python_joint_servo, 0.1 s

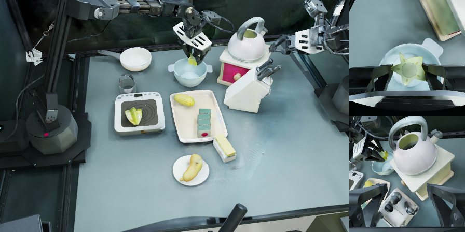R joints 14 -39 57 -61 60 121, 104 -218 198, 65 51 -57, 34 -86 -37, 62. L joints 27 27 -7 2 55 -4, 245 10 83, 14 -22 -96, -87 -49 -1, 42. Camera -663 212 786, 67 -10 -73, -14 -99 0
right.servo_j([0.239, -0.685, 1.003, -1.060, 1.056, 2.110])
right.gripper.move(0.062)
left.servo_j([0.477, 0.469, -0.129, 0.037, 0.962, -0.075])
left.gripper.move(0.042)

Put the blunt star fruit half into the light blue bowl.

left.servo_j([0.473, 0.479, -0.079, 0.041, 0.900, -0.083])
left.gripper.move(0.000)
